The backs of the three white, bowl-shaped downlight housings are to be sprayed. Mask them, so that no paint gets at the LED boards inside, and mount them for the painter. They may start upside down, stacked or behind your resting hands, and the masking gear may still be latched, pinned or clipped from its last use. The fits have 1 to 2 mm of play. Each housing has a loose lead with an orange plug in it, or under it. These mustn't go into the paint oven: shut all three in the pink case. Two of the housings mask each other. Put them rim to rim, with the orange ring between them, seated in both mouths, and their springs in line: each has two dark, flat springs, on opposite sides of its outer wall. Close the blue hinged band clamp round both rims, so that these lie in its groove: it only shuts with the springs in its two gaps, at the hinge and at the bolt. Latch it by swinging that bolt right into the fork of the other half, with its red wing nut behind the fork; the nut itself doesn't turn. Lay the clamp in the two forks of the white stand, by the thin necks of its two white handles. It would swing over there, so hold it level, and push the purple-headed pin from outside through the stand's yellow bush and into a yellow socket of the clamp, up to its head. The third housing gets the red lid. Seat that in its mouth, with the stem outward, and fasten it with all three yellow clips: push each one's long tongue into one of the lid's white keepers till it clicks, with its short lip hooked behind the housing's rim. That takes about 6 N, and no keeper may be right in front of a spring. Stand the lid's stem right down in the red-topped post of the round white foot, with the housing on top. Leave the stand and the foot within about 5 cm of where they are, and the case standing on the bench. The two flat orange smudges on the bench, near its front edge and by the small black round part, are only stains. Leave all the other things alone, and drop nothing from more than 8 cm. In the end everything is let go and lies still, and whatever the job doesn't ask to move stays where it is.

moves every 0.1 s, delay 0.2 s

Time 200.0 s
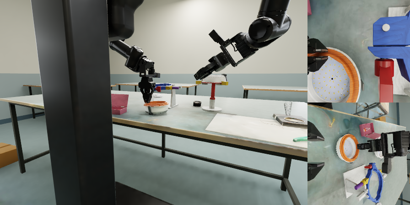C510 R551503435436557551562501578039e580403365 L491539473500600501587501451007e425438505

L502500498
L502500499
L502500499
L502500499
L502500499
L502500499
L502500499
L502500499
L502498499
L502497499
L502492499
L502488499
L501486501
L500486502
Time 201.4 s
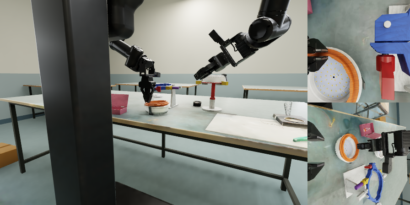C510 R551503435436557551562501578039e580403365 L492537472501600500587499451007e425437505

L500489503
L500492503
L500496502
L500498502e497503500
